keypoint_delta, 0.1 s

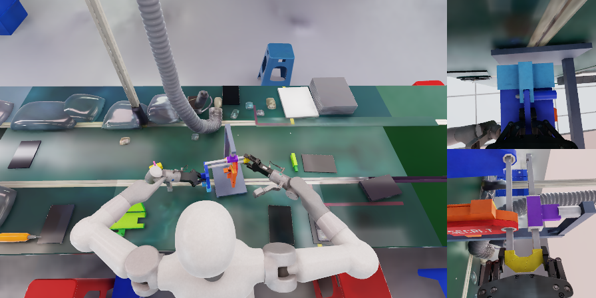R 128 976 579, -83 -1 56, 0 -100 -1, 54. L -87 1111 544, 85 50 17, -18 -2 98, 8. Camera 1244, 1 84 55, 100 -2 0

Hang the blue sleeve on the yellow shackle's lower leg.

R500500500500459499500541500 L506501501501501493498500508
